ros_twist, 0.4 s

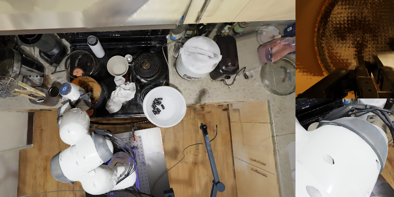R 485 146 55, -1 -1 -100, 94 -34 -1, 16. Camera 261 -240 1250, 12 -2 -99, -19 -98 0

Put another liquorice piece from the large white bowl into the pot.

twist: {linear: {x: 0.000, y: 0.001, z: -0.034}, angular: {x: 0.00, y: 0.00, z: 0.00}}
gripper: {position: 0.016}
